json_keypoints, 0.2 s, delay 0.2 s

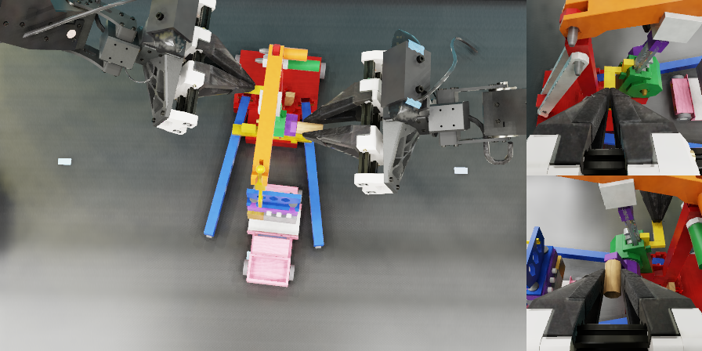R 93 -51 132, 6 91 -42, 100 -7 0, 13. L 145 28 132, -7 -86 -50, -100 9 0, 0. Camera -149 -10 780, 27 2 -96, 3 -100 -1
{"right": {"points": [86.3, -159.6, 182.1, 77.2, -49.7, 132.1, 109.8, -51.9, 132.0]}, "left": {"points": [154.3, 131.5, 192.1, 135.5, 28.9, 131.9, 155.4, 27.2, 131.9]}}

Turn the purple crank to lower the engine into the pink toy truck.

{"right": {"points": [102.0, -161.2, 184.2, 97.5, -51.0, 134.9, 124.7, -53.3, 134.8]}, "left": {"points": [154.3, 131.5, 191.9, 135.5, 28.9, 131.7, 155.5, 27.2, 131.7]}}
